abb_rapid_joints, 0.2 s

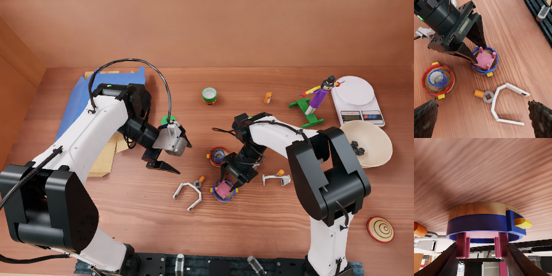R joints 26 123 77 -62 -38 63, 237 -22 40, -48 45 -75, -69 -72 1, 40. L joints -6 102 81 -82 44 109, 268 106 185, -23 -68 -70, -94 33 0, 78. Camera 49 6 752, 44 5 -90, 3 -100 -4
T_ROB_R: MoveAbsJ [26.5,122.5,76.6,-61.9,-38.3,63.3], vmax, fine, tool0;
T_ROB_R: g_MoveTo 40.0;
T_ROB_L: MoveAbsJ [-6.2,102.4,81.2,-82.4,44.4,109.4], vmax, fine, tool0;
T_ROB_L: g_MoveTo 78.1;

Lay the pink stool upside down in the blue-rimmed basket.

T_ROB_R: MoveAbsJ [26.6,122.9,76.7,-62.5,-38.1,63.5], vmax, fine, tool0;
T_ROB_R: g_MoveTo 29.5;
T_ROB_L: g_MoveTo 77.9;
